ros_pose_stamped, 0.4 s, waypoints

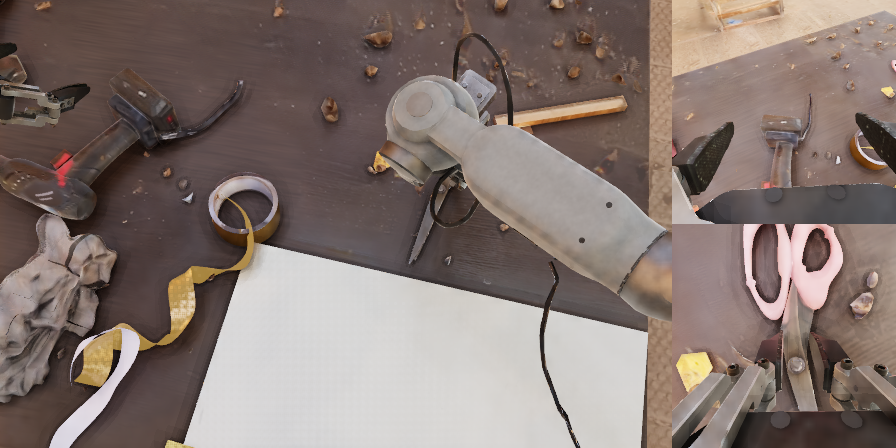R 632 -5 13, 31 -15 -94, -45 -89 0, 26. L 541 464 262, 76 -29 -58, -36 -93 0, 100. Camera 100 58 922, 43 8 -90, 19 -98 0
right_pose: {position: {x: 0.6325, y: -0.0048, z: 0.0126}, orientation: {x: 0.958, y: -0.229, z: 0.169, w: 0.040}}
right_gripper: {position: 0.0257}
left_pose: {position: {x: 0.5414, y: 0.4638, z: 0.2619}, orientation: {x: 0.875, y: -0.161, z: 0.449, w: 0.084}}
left_gripper: {position: 0.1004}

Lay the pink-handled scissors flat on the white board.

right_pose: {position: {x: 0.6290, y: -0.0063, z: 0.0442}, orientation: {x: 0.958, y: -0.230, z: 0.168, w: 0.040}}
right_gripper: {position: 0.0000}
